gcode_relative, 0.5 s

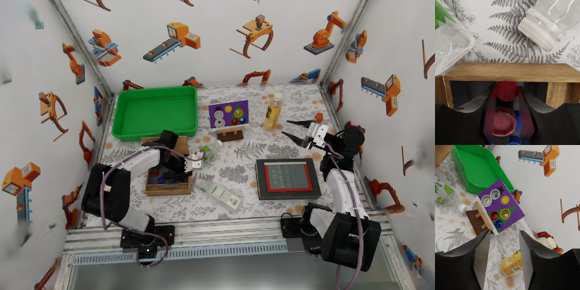R 276 -224 278, 49 87 4, 70 -43 57, 36. L 233 170 27, 1 -49 -87, -100 0 -1, 28. Camera -193 27 950, 52 -1 -85, -5 -100 -2

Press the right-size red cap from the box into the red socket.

T1 G91 G1 X0.0 Y0.0 Z0.0 A0.0 B0.0 C0.0 S36.5
T2 G91 G1 X-4.6 Y0.9 Z19.6 A0.3 B1.2 C0.1 S22.5
